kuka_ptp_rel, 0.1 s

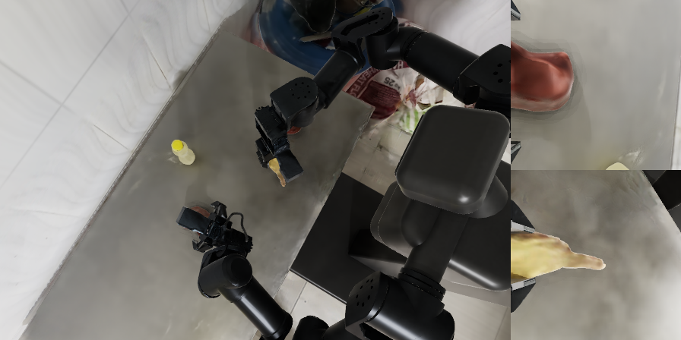R joints -59 -26 84 -104 18 18 85, 354 8 77, -15 9 -98, 53 85 -1, 45. L joints -4 33 -3 -112 87 68 60, 439 281 50, 53 4 -85, 9 -100 1, 107. Camera 282 245 1055, 10 -18 -98, -86 -50 0

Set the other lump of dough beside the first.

R: PTP_REL {A1 -0.37, A2 -2.24, A3 -0.73, A4 -1.40, A5 -0.77, A6 -0.95, A7 0.53}
R: GRIP(43.4)
L: PTP_REL {A1 0.04, A2 0.08, A3 -0.46, A4 0.38, A5 -1.20, A6 -0.51, A7 -1.11}
